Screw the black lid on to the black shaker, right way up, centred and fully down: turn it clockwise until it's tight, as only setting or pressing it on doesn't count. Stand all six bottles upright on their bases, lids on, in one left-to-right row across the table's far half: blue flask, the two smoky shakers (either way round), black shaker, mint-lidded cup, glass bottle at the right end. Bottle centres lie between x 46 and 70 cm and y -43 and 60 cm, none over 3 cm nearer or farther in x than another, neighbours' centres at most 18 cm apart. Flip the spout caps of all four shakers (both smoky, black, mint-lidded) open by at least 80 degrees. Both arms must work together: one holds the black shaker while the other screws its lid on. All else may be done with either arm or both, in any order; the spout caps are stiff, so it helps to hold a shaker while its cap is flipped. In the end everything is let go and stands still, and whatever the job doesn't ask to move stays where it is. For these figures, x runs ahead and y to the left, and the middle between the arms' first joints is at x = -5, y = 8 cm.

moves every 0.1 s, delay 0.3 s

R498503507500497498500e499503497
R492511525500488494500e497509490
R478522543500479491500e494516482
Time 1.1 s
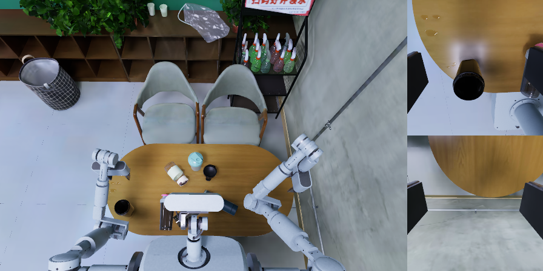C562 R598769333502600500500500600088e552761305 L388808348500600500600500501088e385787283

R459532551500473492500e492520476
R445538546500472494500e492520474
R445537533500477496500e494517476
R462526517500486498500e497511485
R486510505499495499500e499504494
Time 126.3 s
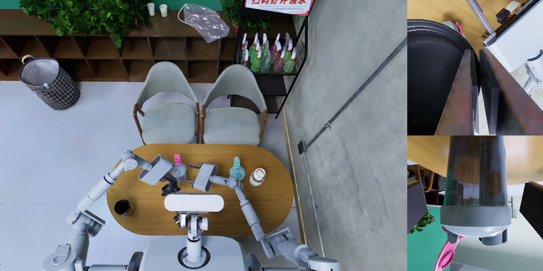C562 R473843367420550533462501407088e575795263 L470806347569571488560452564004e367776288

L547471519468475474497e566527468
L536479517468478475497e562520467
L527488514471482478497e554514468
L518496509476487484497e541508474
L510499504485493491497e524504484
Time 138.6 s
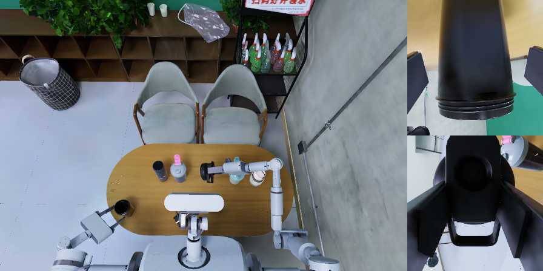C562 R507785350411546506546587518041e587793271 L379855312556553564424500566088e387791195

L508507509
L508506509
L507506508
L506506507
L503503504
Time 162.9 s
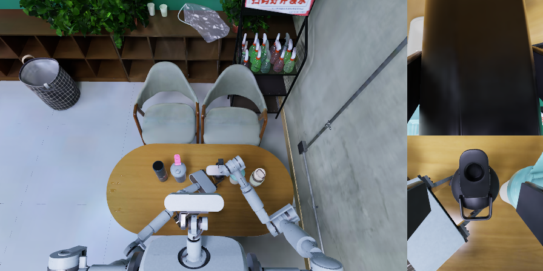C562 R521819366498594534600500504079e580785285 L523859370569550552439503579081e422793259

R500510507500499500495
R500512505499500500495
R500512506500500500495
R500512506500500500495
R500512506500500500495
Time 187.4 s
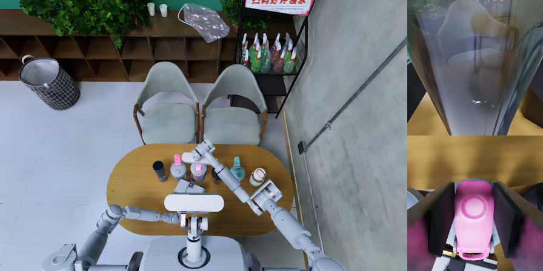C562 R492821377502596528600500492033e559764304 L493847372537514592593501462081e398777297

R499492489504500500500
R499493490504500500500
R499496490504499500500
R499497488505499499500e509504500
R499497488505500499500e509502501
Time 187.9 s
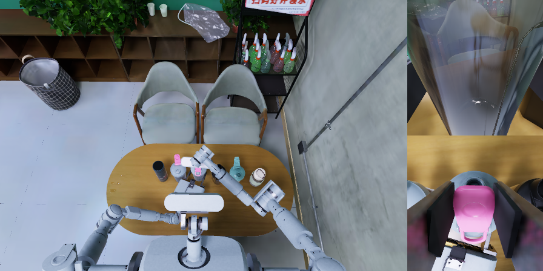C562 R492816372503593536600500492033e564766303 L493847372537514592593500462081e398777297

R499499489504500500500
R498500488504500500500
R499501488504500500500
R499503488504499500500
R499504488505499500500
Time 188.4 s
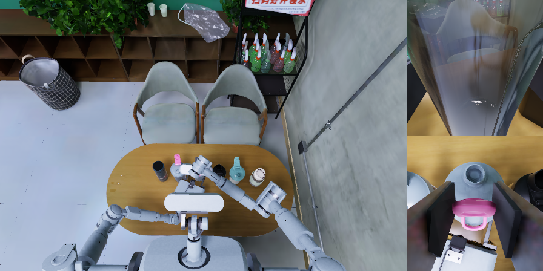C562 R492815366504590544600500492033e567769301 L493847372538514592592500462081e399777297

R499504489504500500500
R499503493e503500501
R499501497501500500514e502497504
R500500500500500500513
hold
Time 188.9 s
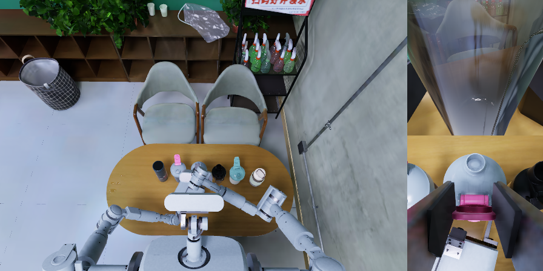C562 R491817361504586550600500493033e569772299 L493848371538515591592501462081e399778296

hold
hold
hold
R500494500500500500540
R500488500500500500540
R499486500500500500524
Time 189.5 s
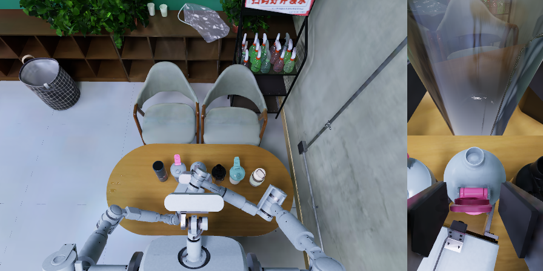C562 R490817360503586550600500493046e569772299 L493849371537516591593499462081e398778296

R499486500
R499486500
R500486501
R500485501
R499491500
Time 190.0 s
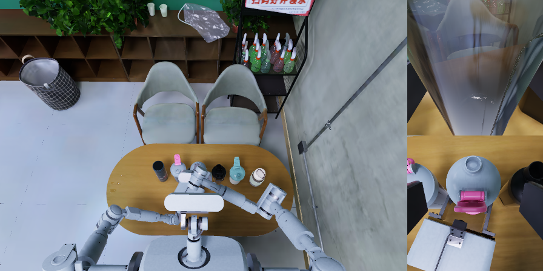C562 R491811360504587550600500493087e568770301 L493849371537516591593500462081e398778296

R499498500
Re502496504
Re502496504
hold
hold
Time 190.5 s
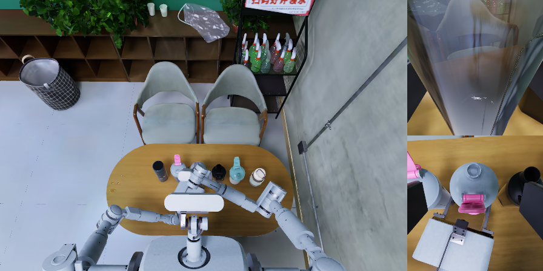C562 R490806359503587550600500493087e568768302 L493849371537516591593500462081e398778296

hold
hold
L500506499498500500506
L500512498496500501500
L499513497495500502500
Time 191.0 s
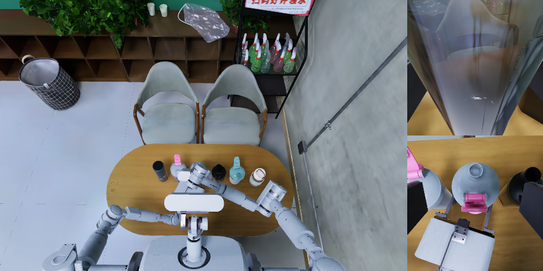C562 R490806360503586550600500493087e568767303 L493849371537516591593500462081e398778296

L499509498497500501500
L499505500
L500503500500500500514
L500501500500500500507
hold
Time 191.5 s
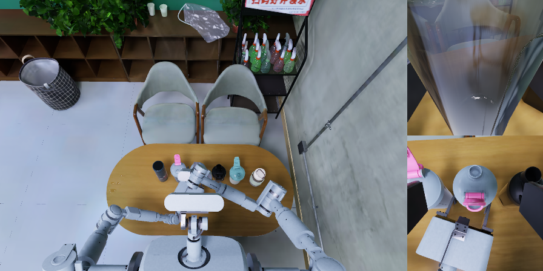C562 R490806359503587550600500493087e568767303 L492853372536521591593499463082e398778296

hold
hold
hold
L498500494
L495500488
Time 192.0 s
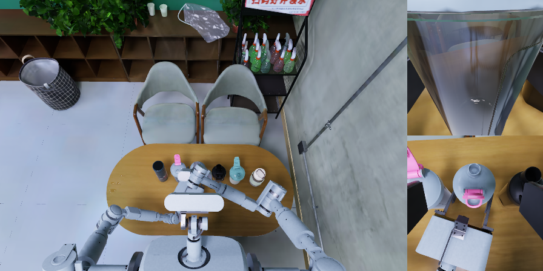C562 R490806359503587550600500493087e568767303 L492853372536521591593500463088e398778296

L495500487
L494501488
L495501489
L496496491
L497491492
L497490493
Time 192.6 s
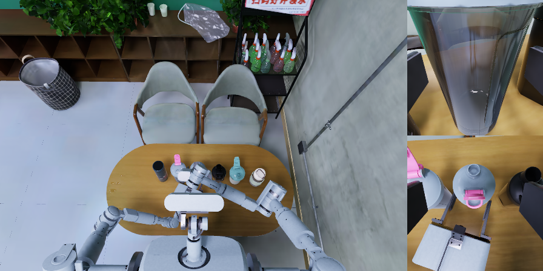C562 R490806359503587550600500493087e568767303 L489853366536520591593499463088e395778295

L497489493
L497491495
L497491495
L497489493
L497489493
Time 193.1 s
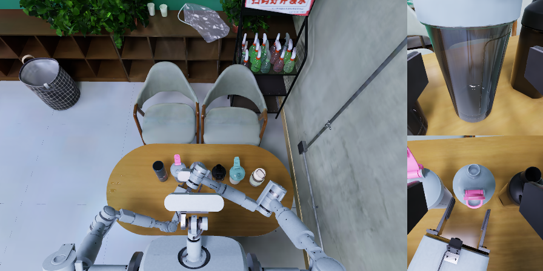C562 R490806359503587550600500493087e568767303 L488849361537521591593499463088e390778295

L497489493
L497492494
L498497498
hold
hold
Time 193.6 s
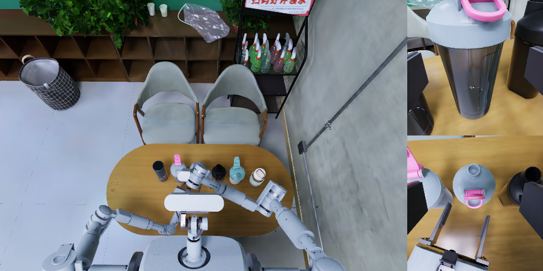C562 R490806359503587550600500493087e568767303 L486843357537521591593499463088e387777296

hold
hold
hold
hold
hold
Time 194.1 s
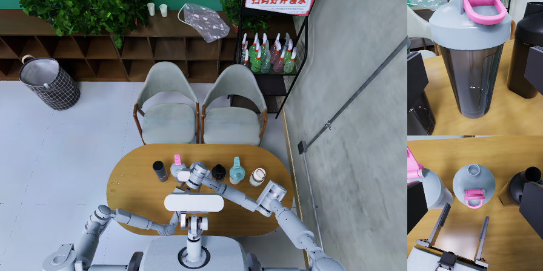C562 R490806359503587550600500493087e568767303 L486843357537521591593499463088e386777296

hold
hold
hold
hold
hold
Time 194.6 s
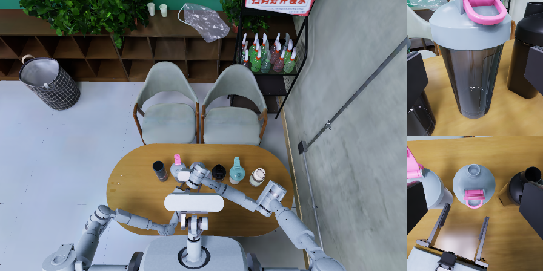C562 R490806359503587550600500493087e568767303 L486843357537521591593499463088e386777296

hold
hold
hold
hold
hold
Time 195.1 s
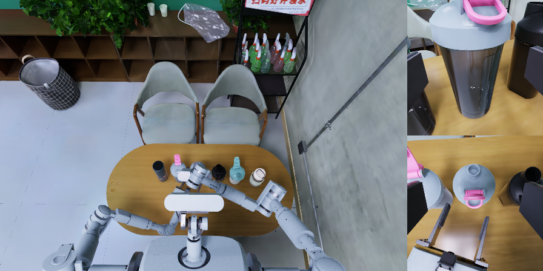C562 R490806359503587550600500493087e568767303 L486843357537521591593499463088e386777296

done
